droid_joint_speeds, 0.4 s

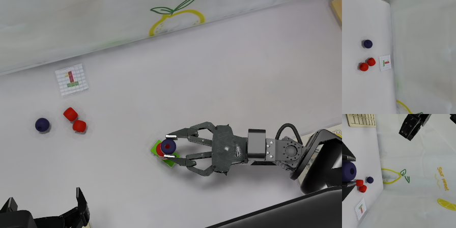R joints 7 -30 48 -74 -16 -37 28, 269 -1 120, 34 93 -10, 94 -34 0, 29. L joints 61 9 4 -141 6 28 -3, 250 230 174, 79 -11 -60, -14 -99 0, 107. Camera 179 27 928, 18 -5 -98, -28 -96 0

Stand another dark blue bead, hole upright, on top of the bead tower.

[0.02, 0.08, -0.05, 0.07, 0.06, -0.05, 0.02, 1.00, 0.00, 0.00, 0.00, 0.00, 0.00, 0.00, 0.00, 0.00]
